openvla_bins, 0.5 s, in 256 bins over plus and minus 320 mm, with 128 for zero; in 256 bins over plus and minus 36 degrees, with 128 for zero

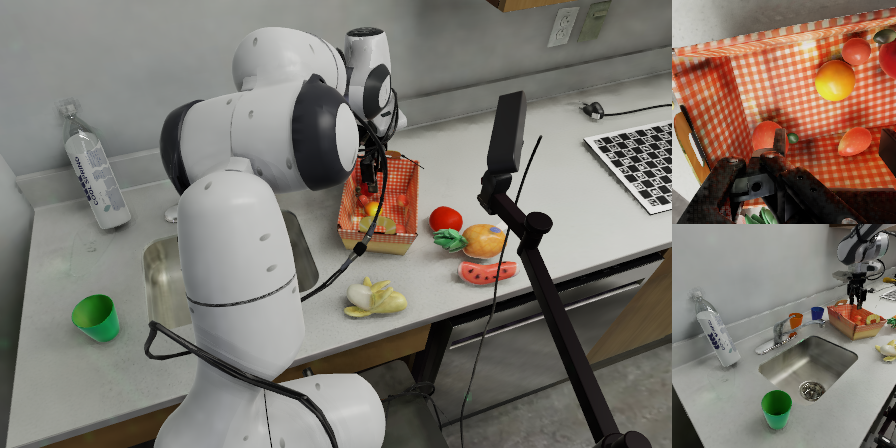R 95 -102 1101, 12 72 68, 30 -68 67, 70. Camera 881, 0 -68 -73

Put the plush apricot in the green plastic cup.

126 127 130 130 127 131 202
